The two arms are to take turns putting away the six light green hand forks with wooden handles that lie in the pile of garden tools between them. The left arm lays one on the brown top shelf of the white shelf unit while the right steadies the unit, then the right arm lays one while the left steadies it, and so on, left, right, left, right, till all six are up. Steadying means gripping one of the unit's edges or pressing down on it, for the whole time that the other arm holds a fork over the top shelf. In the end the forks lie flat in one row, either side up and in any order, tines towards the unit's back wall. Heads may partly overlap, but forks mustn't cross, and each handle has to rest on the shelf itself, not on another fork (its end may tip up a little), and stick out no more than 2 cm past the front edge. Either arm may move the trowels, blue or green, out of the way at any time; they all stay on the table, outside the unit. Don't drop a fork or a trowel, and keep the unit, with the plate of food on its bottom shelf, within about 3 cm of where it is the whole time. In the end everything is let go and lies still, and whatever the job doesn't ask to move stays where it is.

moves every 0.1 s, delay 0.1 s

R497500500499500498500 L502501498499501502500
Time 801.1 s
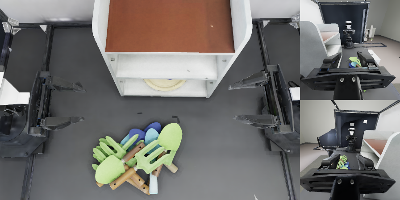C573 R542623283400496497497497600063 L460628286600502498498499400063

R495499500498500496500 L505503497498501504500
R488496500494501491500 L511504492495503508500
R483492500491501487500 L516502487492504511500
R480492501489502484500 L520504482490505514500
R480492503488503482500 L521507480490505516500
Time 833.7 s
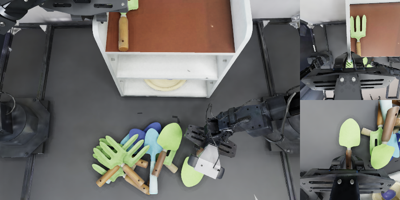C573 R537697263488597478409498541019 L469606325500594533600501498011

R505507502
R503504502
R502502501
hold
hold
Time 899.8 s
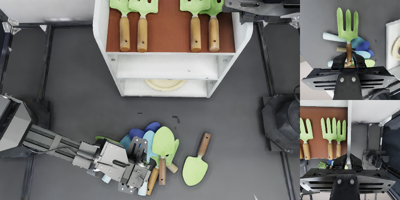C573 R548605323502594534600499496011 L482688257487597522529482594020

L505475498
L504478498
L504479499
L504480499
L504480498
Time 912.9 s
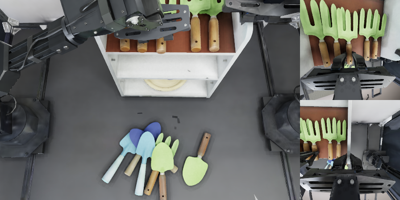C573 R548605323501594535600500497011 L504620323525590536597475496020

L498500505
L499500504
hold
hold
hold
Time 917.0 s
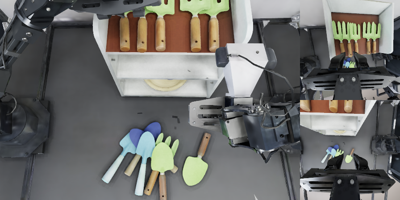C573 R533627278501593537600500497037 L488598323520589541598482492029

R482532470 L479496501499500505500
R487523477 L484497502499500503500
R487524478501498500500 L483497504499499503509
R485527475 L481499504499500505509
R482532470 L479499504498499505506
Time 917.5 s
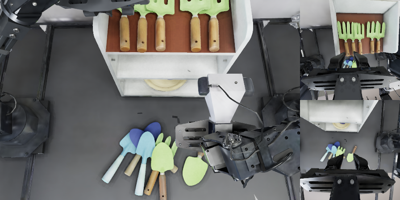C573 R527638270501592539600499498037 L481597323515591540599487492037

R487523476 L484500503498499504500
R487522476501498500500 L483500503498499504506
R484524474 L481501503498500505505
R482528468501497501500 L478501503498499505500
R486519476 L484501503498499504500
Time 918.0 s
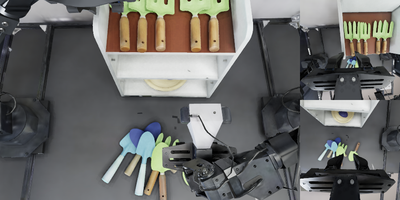C573 R521649262503591540600498499037 L475597324509592538600492494043

R486519475500497502500 L488505502498499504500
R484522474 L491510502498500504500
R482527469 L490512501498500504500
R487519475 L492509502498499503500
R487518474500498501500 L495509501
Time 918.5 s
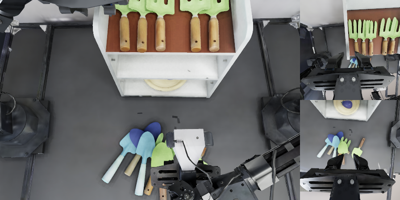C573 R515660253501591541600498501037 L471600325503593535600498495043

R485522472 L497510501
R484527469501498501500 L497510501498499501500
R488518475 L497508501
R489515477 L498507500
R489513479 L497506501
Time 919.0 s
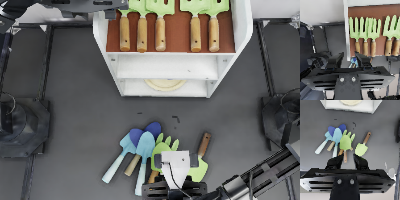C573 R510669245502590543600497501037 L470603325502594534600500496043

R490513479 L497505501499499501500
R492510481 L498505500
R493508483 L497504501
R494506486 L498504500
R497503487 L498503501
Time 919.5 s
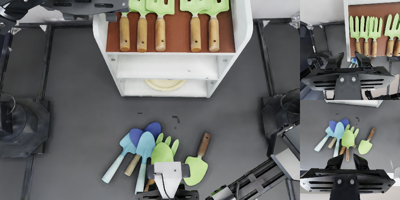C573 R506675240502590543600498502037 L470605325501594533600501496043

R497501488500498502500 L497503501
R497501487 L497503501
R497502487 L497502501
R497503487 L497502500
R497501488 L497502501
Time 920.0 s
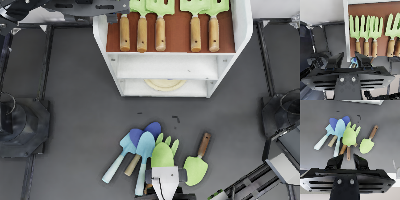C573 R505677238501590543600498502037 L470606325501594533600501496043

R498499490 L497502500
R499497491 L497501500
R500497492 L498501500
R499496491 L498501501
R499496491 L498500501
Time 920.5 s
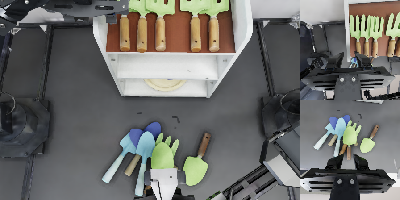C573 R505678238501590543600498502037 L470606325500594533600501496043

R500497494
R500499497
hold
hold
hold
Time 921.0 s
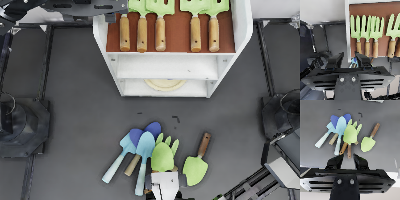C573 R504677236499590543600499503037 L470606325500594533600501497043

hold
R501507498499500500500
R501513495498500500500
R502527495496500499500 L500500500500500500495
R504538496495501498500 L501500500500500500495
R504536497496501499500
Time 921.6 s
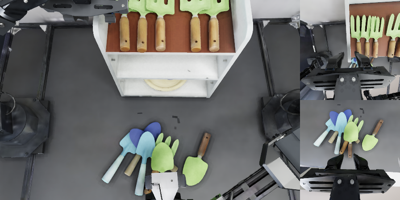C573 R504682234498592540600500503037 L470606325500594533600501497040

R503534502497501499500 L501500500500500501495
R503535506 L500499500500500500495
R503531508 L501499500500500500493
R502526509 L501500500500500500495
R502516508 L501500500500500500491
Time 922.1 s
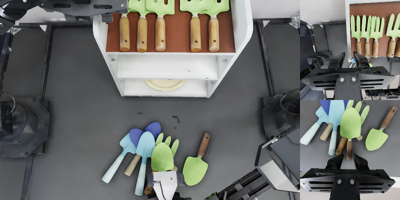C573 R505697233498593536600501503037 L469606325500594533600501497030

R502508506 L501501500500500500493
R502505506
R502504505
R502503505
R502503505
R501502504500501499492 L500500500500500501494
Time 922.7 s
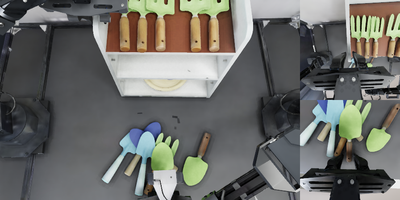C573 R505698234499593537600500503037 L469606325500594533600501497024

R501502503500500499492 L500500500500500501494
R500501501500500499495
hold
hold
hold
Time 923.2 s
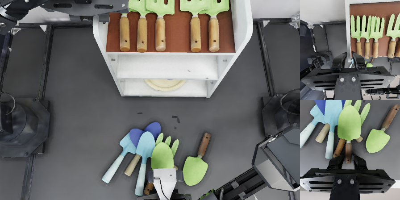C573 R505699235500593537600499502030 L470606325500594533600501497018

R499499499499500500470 L500500500500500500481
R499499500500500500470 L500500500500500500481
R499498500500500501481 L500500500500500500489
R499499500500500501481 L500500500500500500489
R498498500500499501481 L500500500500500500489
R499494500
R500488499
R500474500
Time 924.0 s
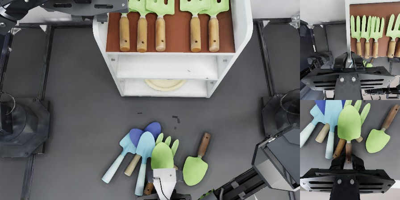C573 R505699235500593537600499502019 L470606325500594533600501497011

R499463499
R498462498
R497464498
R498468498
R499470498
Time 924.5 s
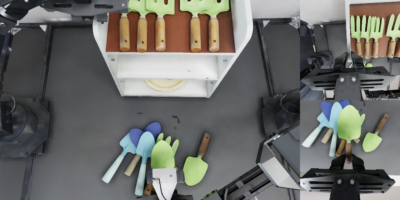C573 R506689235501592538600498502019 L470606325500594533600501497011

R499474498
R499476497
R499479498
R499483498
R499483499
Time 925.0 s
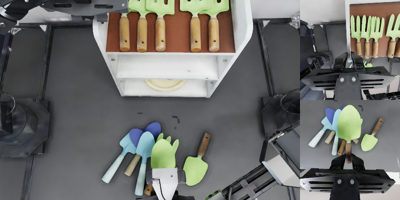C573 R505683235501592538600498502019 L470606325500594533600501497011

R499482498
R499481498
R499482498
R499485499
R499488499
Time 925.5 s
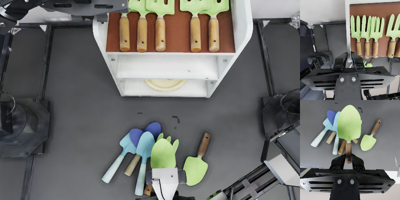C573 R505680235501592538600498502019 L470606325500594533600501497011

R498489498
R499489498
R499490498
R499492499
R500495499
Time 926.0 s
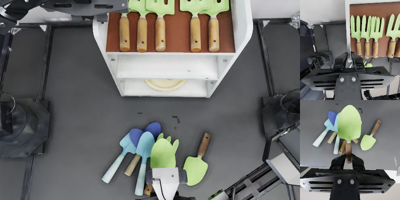C573 R505678235500593537600499502019 L470606325500594533600501497011

R500498499
hold
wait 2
R507500501499502500490
R513501503498503499490
R527503507497506498490
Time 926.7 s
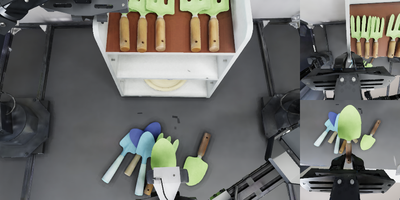C573 R507677235500593535600500502019 L470606325500594533600501497011

R537505509496508498490
R538505509496508498490
R539506510495508497490
R542508510495508497490
R544508511495509497490
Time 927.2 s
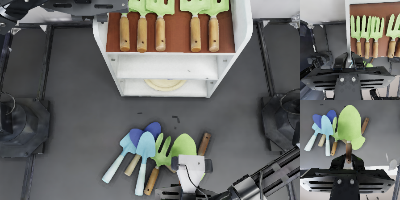C573 R522677239505596527599498490019 L470606325500594533600501497011

R533508508497507497490
R534509508497507497490
R539511509497508497490
R544510510496509497490
R534510507497507497490
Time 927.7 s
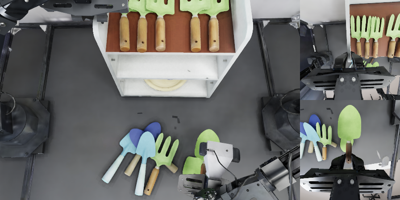C573 R537677243508598519598496479019 L470606325500594533600501497011

R533518506497506497490
R535527507497506496490
R538531507497507496490
R529525506499505496490
R519527504500503497490
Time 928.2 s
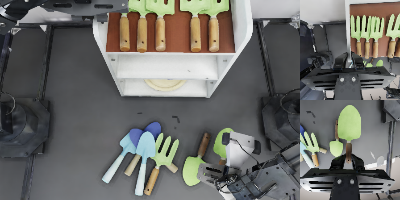C573 R548682245510599512596494471019 L470606325500594533600501497011

R513531503501502497490
R511533502501502497490
R511532502502501496490
R511529502502501495490
R511526503503501495490
